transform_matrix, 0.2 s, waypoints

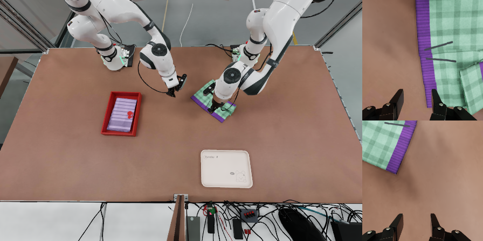R 339 -30 120, 4 14 -99, 92 -39 -2, 46. L 459 220 115, -2 0 -100, -67 75 1, 46. Camera 825 23 939, -33 -1 -94, 0 100 -2
right matrix: 0.386 0.922 0.040 0.339 0.910 -0.388 0.144 -0.030 0.148 -0.020 -0.989 0.120; gripper: 0.046
left matrix: -0.745 -0.667 -0.024 0.459 -0.667 0.745 -0.002 0.220 0.019 0.015 -1.000 0.115; gripper: 0.046

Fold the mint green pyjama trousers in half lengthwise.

right matrix: 0.477 0.876 0.070 0.343 0.868 -0.482 0.121 0.014 0.139 0.003 -0.990 0.107
left matrix: -0.721 -0.691 -0.048 0.467 -0.690 0.722 -0.047 0.230 0.067 -0.001 -0.998 0.098
